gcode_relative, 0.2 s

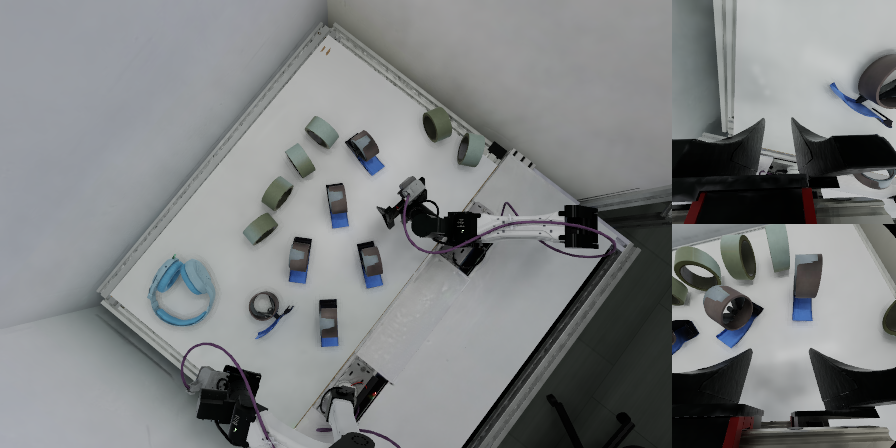R 254 -230 107, 89 -11 -44, -17 -98 -11, 92. L 254 435 95, 29 16 -94, 31 -95 -6, 41. Camera 292 -6 1184, 4 -6 -100, -78 -62 1

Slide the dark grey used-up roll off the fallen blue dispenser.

T1 G91 G1 X4.9 Y22.1 Z1.6 A-0.6 B0.4 C2.3 S91.8
T2 G91 G1 X4.1 Y-7.0 Z5.5 A-2.4 B2.5 C3.0 S40.0
